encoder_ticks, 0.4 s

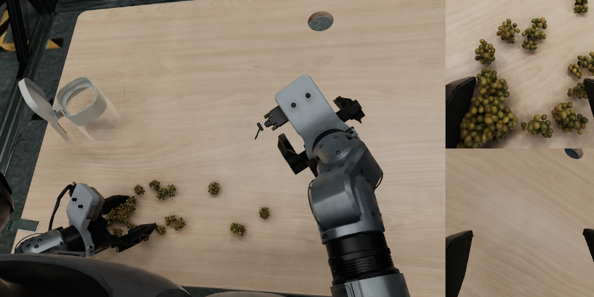R joints -19 -23 8 -11 -2 43 28, 320 -147 136, 69 31 -65, 53 -83 17, 82. L joints -7 37 -33 40 -37 -24 -33, 201 149 19, 60 -59 -54, -58 -78 21, 82. Camera 8 -195 718, 40 26 -88, 13 -96 -23
1832,1783,2137,1925,2023,2534,2364,82,1970,2468,1675,2508,1624,1772,1676,82

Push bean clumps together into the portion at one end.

1859,1819,2373,1943,2097,2470,2092,82,1970,2468,1675,2508,1624,1773,1676,82
